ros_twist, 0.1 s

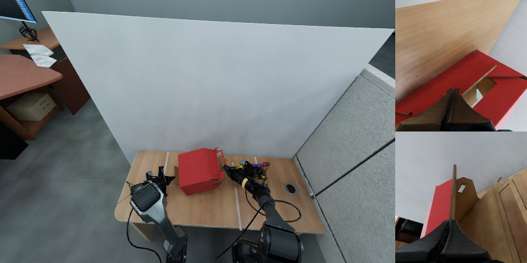R 342 -57 182, 73 58 -36, 12 -63 -77, 2. L 315 234 69, 64 -58 -50, 72 22 66, 0. Camera -120 79 924, 69 3 -72, 8 -100 3

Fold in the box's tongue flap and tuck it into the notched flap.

right_twist: {linear: {x: 0.002, y: -0.004, z: -0.014}, angular: {x: 0.45, y: 0.12, z: -0.01}}
right_gripper: {position: 0.000}
left_twist: {linear: {x: 0.003, y: 0.009, z: -0.005}, angular: {x: 0.00, y: 0.00, z: 0.00}}
left_gripper: {position: 0.000}
